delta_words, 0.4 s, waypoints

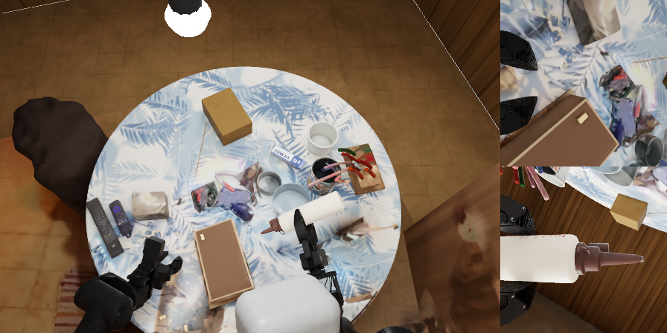R 154 1071 351, -23 -10 97, -43 -88 -20, 53. L -244 1235 258, 20 82 54, 94 -1 -33, 35. Camera 1348, 0 91 42, 100 0 0

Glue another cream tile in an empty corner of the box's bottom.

R right 0 tipaway 0 close 40 L left 70 down 39 near 59 cw 25 open 1
